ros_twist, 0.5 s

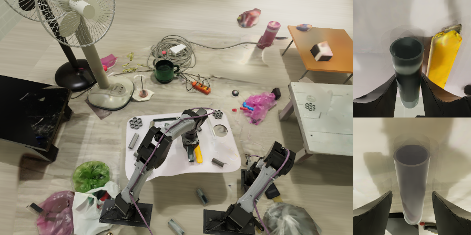R 227 -408 -234, 1 -1 -100, -9 -100 1, 57. L 331 -32 27, 1 -1 -100, 21 -98 1, 32. Camera -110 21 985, 55 3 -84, 9 -100 2

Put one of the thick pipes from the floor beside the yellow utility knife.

right_twist: {linear: {x: 0.001, y: -0.001, z: -0.003}, angular: {x: 0.00, y: 0.00, z: 0.00}}
right_gripper: {position: 0.053}
left_twist: {linear: {x: 0.000, y: 0.000, z: -0.004}, angular: {x: 0.00, y: 0.01, z: 0.00}}
left_gripper: {position: 0.000}
